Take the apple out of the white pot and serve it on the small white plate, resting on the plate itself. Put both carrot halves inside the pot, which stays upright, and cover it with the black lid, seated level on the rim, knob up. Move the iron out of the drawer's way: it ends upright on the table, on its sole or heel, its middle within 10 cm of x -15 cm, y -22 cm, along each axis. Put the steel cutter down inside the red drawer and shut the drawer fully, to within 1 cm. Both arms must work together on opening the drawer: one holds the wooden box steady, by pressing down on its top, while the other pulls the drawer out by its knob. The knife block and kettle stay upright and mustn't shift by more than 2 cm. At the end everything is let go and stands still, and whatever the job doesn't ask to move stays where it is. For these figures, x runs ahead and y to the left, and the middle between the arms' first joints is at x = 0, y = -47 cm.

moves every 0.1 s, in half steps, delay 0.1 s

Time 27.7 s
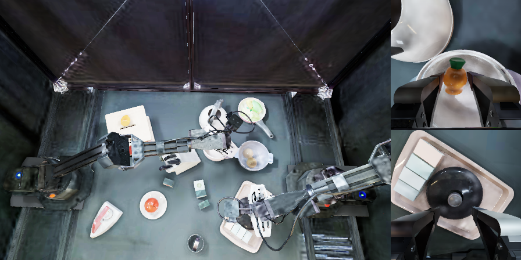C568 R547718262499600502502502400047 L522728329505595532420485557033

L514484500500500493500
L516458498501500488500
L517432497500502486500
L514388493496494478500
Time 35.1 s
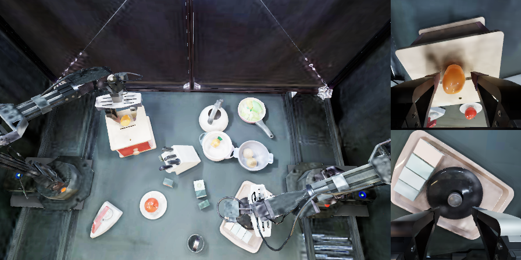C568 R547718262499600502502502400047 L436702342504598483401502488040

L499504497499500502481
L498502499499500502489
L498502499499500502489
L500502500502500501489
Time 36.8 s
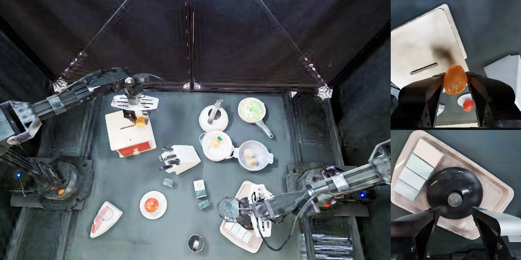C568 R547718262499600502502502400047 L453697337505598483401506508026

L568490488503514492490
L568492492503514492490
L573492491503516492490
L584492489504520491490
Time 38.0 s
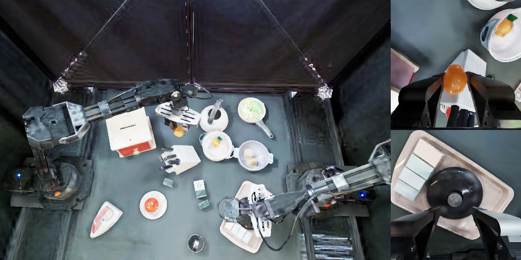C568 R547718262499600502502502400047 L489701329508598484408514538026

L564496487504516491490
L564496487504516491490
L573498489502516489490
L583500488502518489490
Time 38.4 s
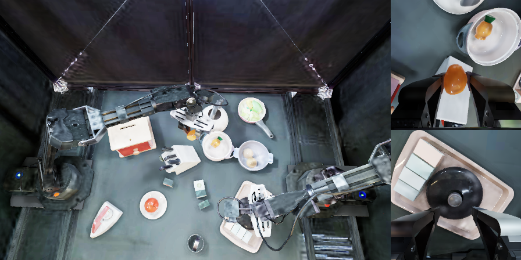C568 R547718262499600502502502400047 L500704326510598484413516547026

L564494487504514491490
L564496487506514484490
L573498489507516478490
L577500489508516477490
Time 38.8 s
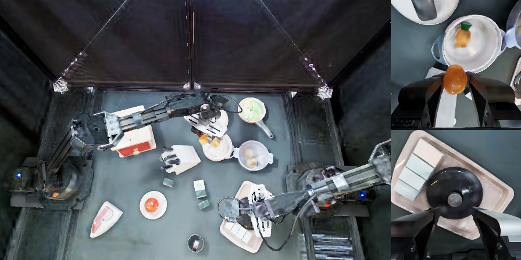C568 R547718262499600502502502400047 L512707324512598484419519556026

L559520484506520484490
L539534485504520491490
L527536489502518494490
L522524493502514494490
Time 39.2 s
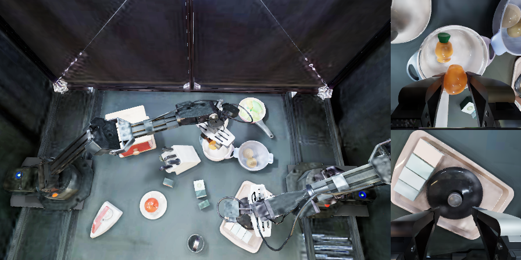C568 R547718262499600502502502400047 L520716320515598484428522565026

L515514496502508494490
L509506497502502494490
L507506497501500496490
L505502496
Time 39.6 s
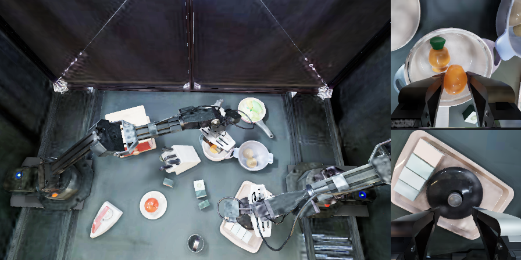C568 R547718262499600502502502400047 L521722319515597484431522568026

L504502498501502498490
L503498499
L503498499
L503498502
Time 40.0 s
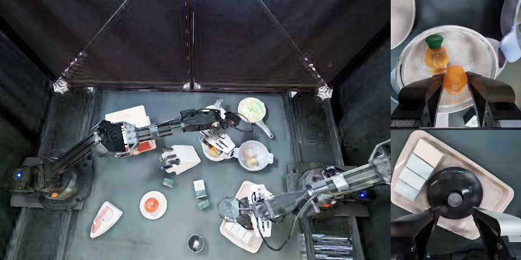C568 R547718262499600502502502400047 L521725318514598483431522569026

L502500504
L504494505
L504488508
L504484508
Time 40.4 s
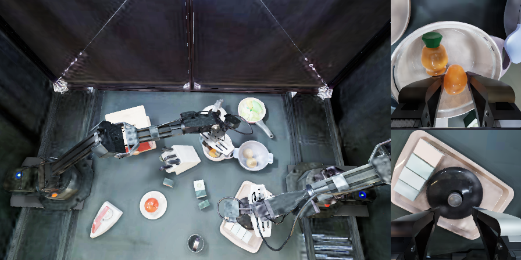C568 R547718262499600502502502400047 L521728317514598483431522569026

L504484508
L504484508
L504484508
L503484507
L503486507
L503486507502498497514
L503484507501498498512
L503486507499498497508
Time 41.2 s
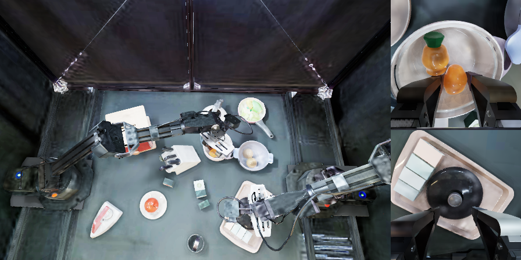C568 R547718262499600502502502400047 L521728317514598484431522569030

L504486501
L503488502
L503488502
R498520499 L505462503502498497500
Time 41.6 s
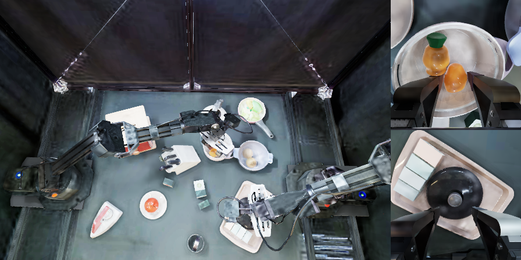C568 R547718262499600502502502400047 L521727318514598483431522569034

R497538498 L507438504503496495500
R498544499 L509418508508484491500
R500540500 L508414510515474488500
R503528499 L507438504511478491500
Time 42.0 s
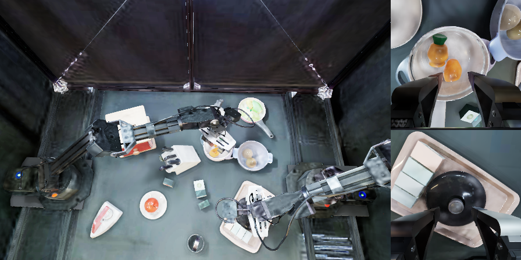C568 R546723261498600501502501400047 L522717320519597488427523564036

R503518499 L493450500512476493500
R506514502 L477452502512470496500
R506512502 L458450505513464499500
R506508502 L440456510512462501500
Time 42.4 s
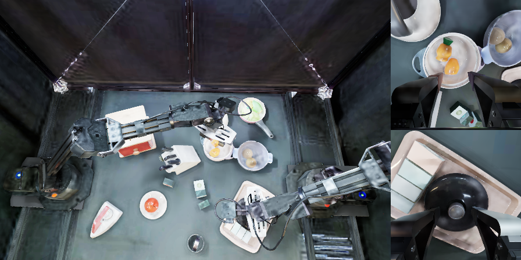C568 R546725261498600501502501400047 L520705323526597499417522550036

R506506502 L428474514511464502500
R506506502 L423480518511464502500
R506506502 L442492511508476503500
R506506502 L441494513508476503500
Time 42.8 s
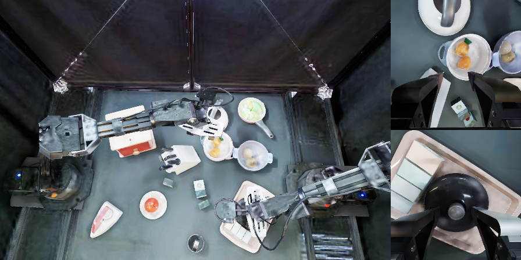C568 R546726261498600501502501400047 L509697326526596511407521531036

R503504502 L431496516508470503500
L441498516508476503500
R501500498500500500465 L435500514509476501500
R501500498500500500465 L427502516508470498500
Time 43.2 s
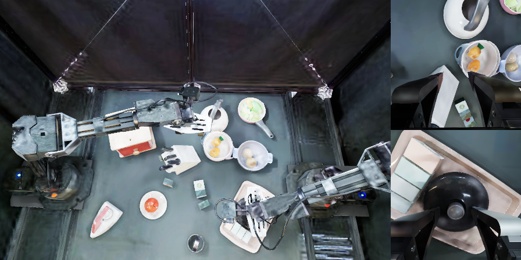C568 R546726261499600502502502400040 L499693328525595519404522516036

R500500500500500500479 L435504514508474498500
R500500500500500500487 L432508508508476498500
R498500499500500500487 L423512504508474498500
R500500500500500500487 L426514499508476498500
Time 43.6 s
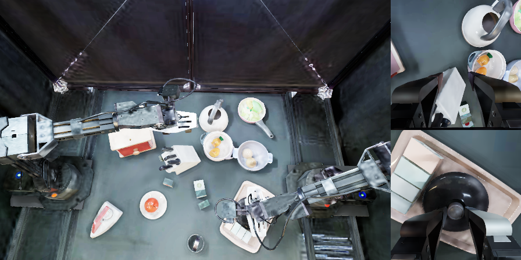C568 R546726261499600502502502400026 L487690330525593528404526499036

L425520490508480498500
L423526482508482498500
L419528474509482497500
L446528480506490502500
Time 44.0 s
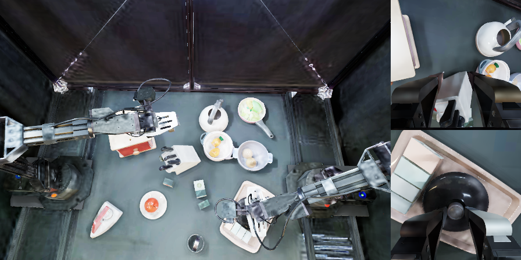C568 R546726261499600502502502400026 L473688329526590536407533485036

L446534476506494502500
L439540469506494499500
L429542459507494497500
L450538471
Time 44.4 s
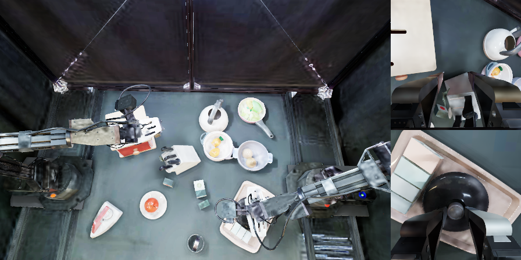C568 R546726261499600502502502400026 L463689325529587541411540478036

L450542471504500501500
L440546467504500498500
L431546456504500493500
L452540468
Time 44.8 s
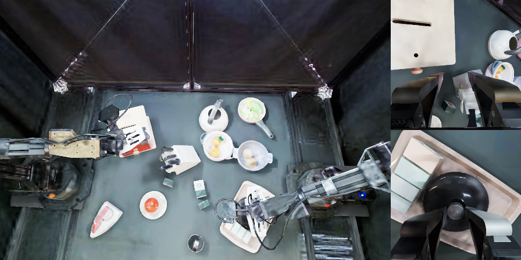C568 R546726261499600502502502400026 L453691319534583544415548476036

L457556474502502504500
L457568478502502504500
L456570475502502504500
L462564477503502507500
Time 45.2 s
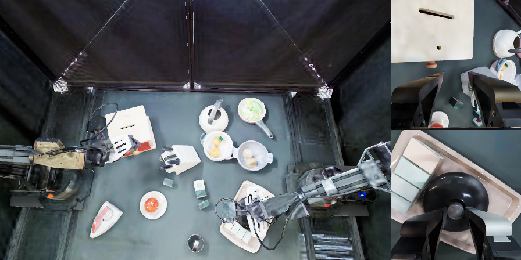C568 R546726261499600502502502400026 L446696314539581544419553475036

L471552486502502508500
L481552492503502514500
L486552496503500517500
L491552496503500517500
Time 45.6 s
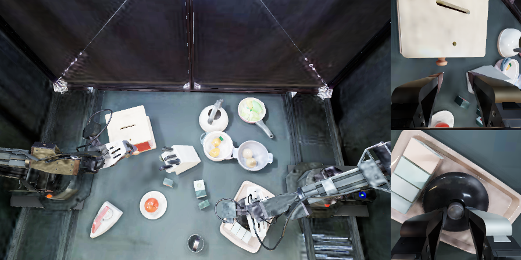C568 R546726261499600502502502400026 L442701312541580545421555473036

L489552498503502517500
L488550499503502517500
L488550499502502518500
L487550498502500518500
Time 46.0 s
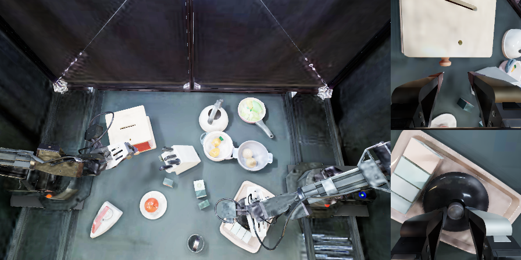C568 R546726261499600502502502400026 L442704312539580545421554472036

L487546498503500517500
L487540498503502517500
L487536498503504517500
L488532499502504516500
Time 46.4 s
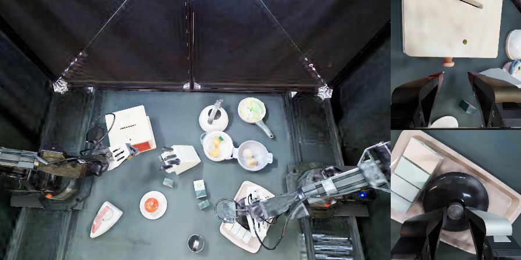C568 R546726261499600502502502400026 L442706312537581545420553471036

L488532499503504514500
L488532499503502514500
L487532501504502515500
L491522499502502511500
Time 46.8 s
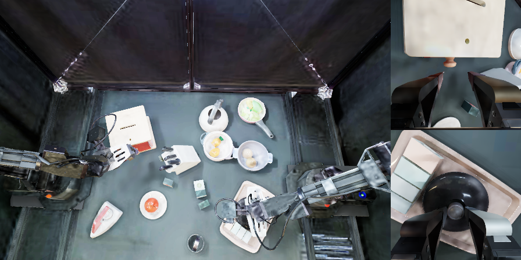C568 R546726261499600502502502400026 L442708312536582545419551472036

L494512498501502506500
L496508499
L497504501
hold
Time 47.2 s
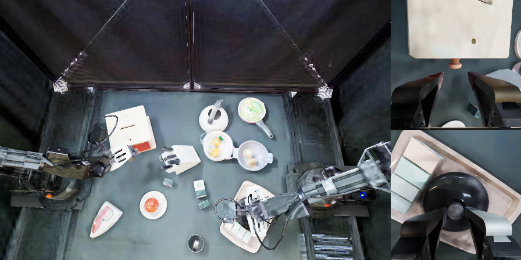C568 R546726261499600502502502400026 L441710312533583546417549473036

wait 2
R500474500
R500446500
R490412515
R478392529
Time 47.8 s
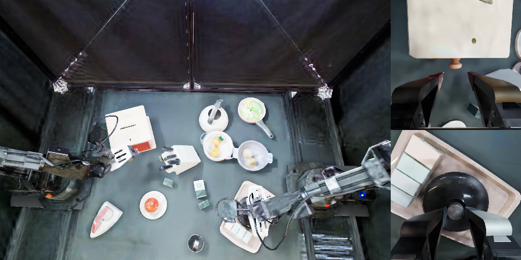C568 R547722262500600502503502400026 L441710312533583546417548473036

R467414553
R463442566
R460460574
R471470550
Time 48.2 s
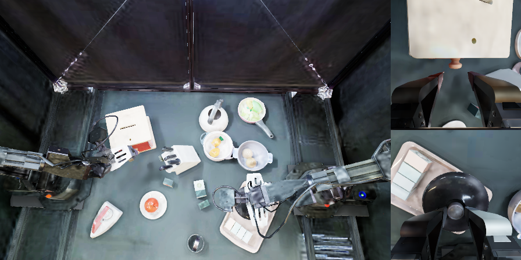C568 R543710271500600502503502400026 L441710312533583546417548473036

R471476550
R467476557
R461472573
R472478553
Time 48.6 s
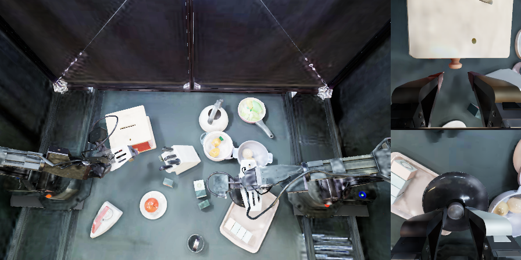C568 R539706280499600502503502400026 L441710312533583546417548473036

R471482550
R465482559
R460482574
R470484555
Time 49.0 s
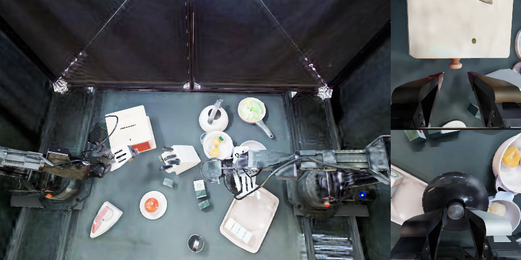C568 R534704290500600502503502400026 L441710312533583546417548473036

R470488555
R466490561
R460490577
R472490556
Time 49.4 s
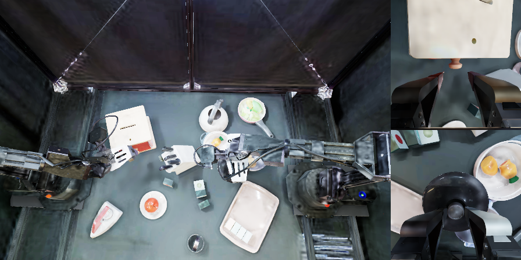C568 R529704301500600502503502400026 L441710312533583546417548473036

R470490555
R465494563
R463494574
R473492559
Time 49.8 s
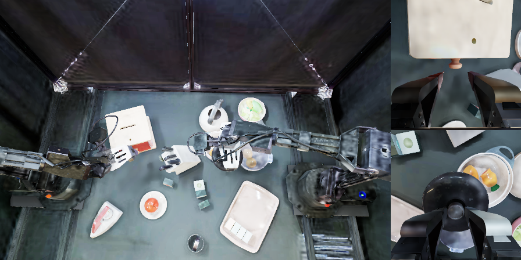C568 R525705311500600502503502400026 L441710312533583546417548473036

R477500545
R477506538
R478510536
R481506535
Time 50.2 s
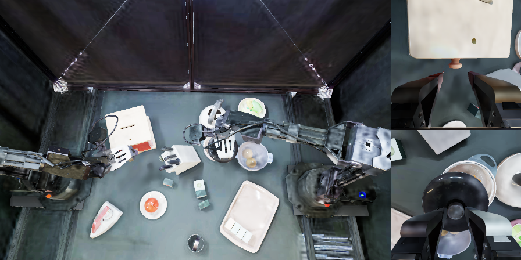C568 R521707318501600502503502400026 L441710312533583546417548473036

R484502530
R487496523
R490498515
R492500509
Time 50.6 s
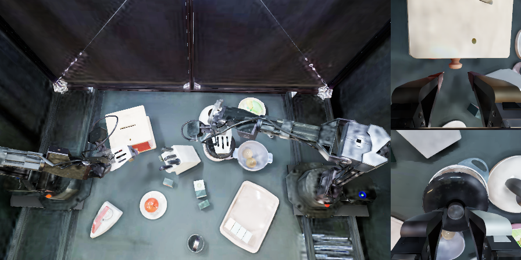C568 R520710322501600502502502400026 L441710312533583546417548473036

R493504507
R494506506
R498506503
R502502504
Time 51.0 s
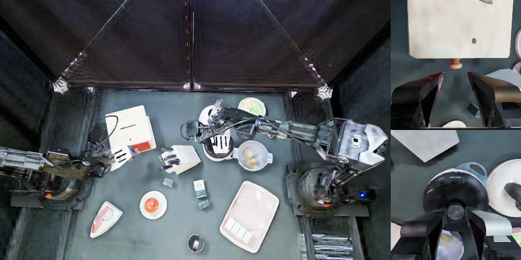C568 R519712323500600502502502400026 L441710312533583546417548473036

R503498502
R503496502
R502494504
R503494502
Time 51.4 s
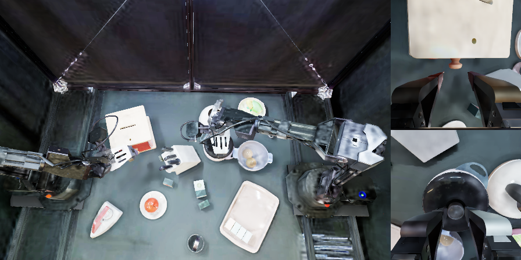C568 R519712323500600502502502400026 L441710312533583546417548473036

R503494502
R502494504
R501492503
R499492502
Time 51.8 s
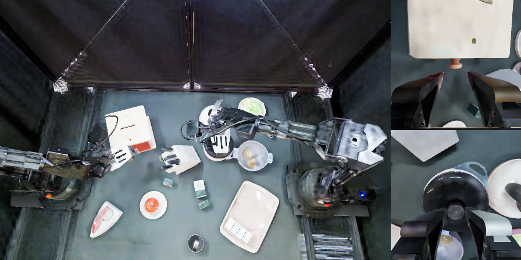C568 R519712323500600502502502400026 L441710312533583546417548473036

R499492502
R498494499
R498494499
R497496501
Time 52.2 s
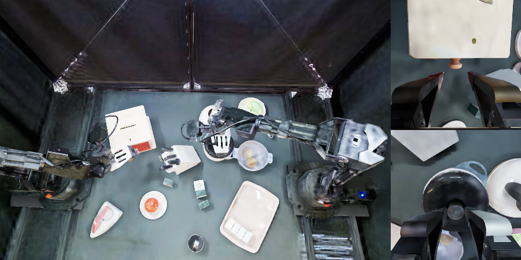C568 R519712323499600502502502400026 L441710312533583546417548473036

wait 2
R499502497
R498504496
R498506496
R499508497
R499508497
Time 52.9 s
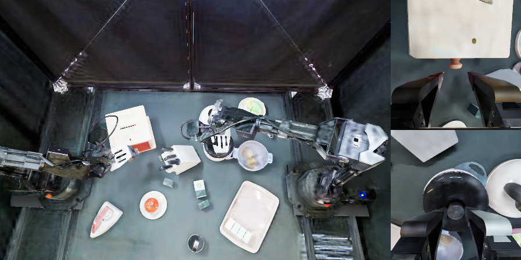C568 R519712323499600502502502400026 L441710312533583546417548473036

R501506496
R501506496499500497519
R501506496499500497519
R501506496499498497514
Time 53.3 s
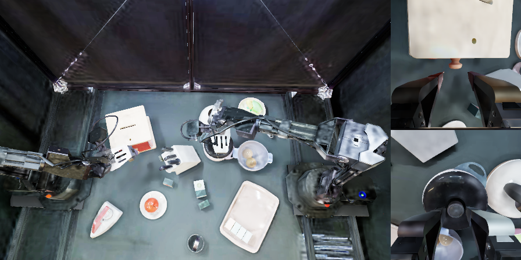C568 R519712323499600502502502400036 L441710312533583546417548473036

R499506497
R499506497
R501506498
hold
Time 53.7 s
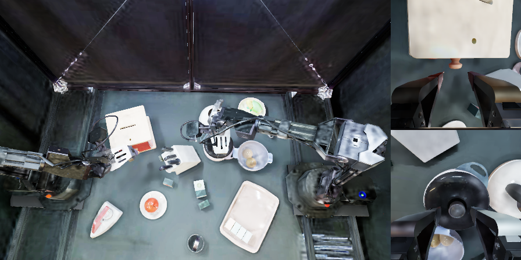C568 R519712323499600502502502400044 L441710312533583546417548473036

R494476501500504507500
R491450503502506516500
R462446513503510524495
R437452523505512528495
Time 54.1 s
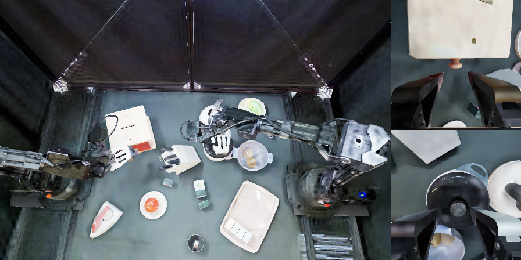C568 R518710322496600502502502400043 L441710312533583546417548473036

R421462529507512529500
R416472533507510526494
R413478533505512525494
R411480532504510527500
